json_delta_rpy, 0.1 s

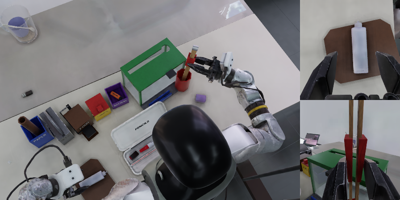R 283 -213 177, 73 67 14, 67 -74 0, 18. L 148 243 64, 0 -62 -79, -100 3 -2, 48. Camera -51 124 968, 34 -19 -92, -49 -87 0

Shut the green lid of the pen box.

{"right": {"grip": 0.00}, "left": {"position": {"x": -0.4, "y": -0.1, "z": 0.1}}}
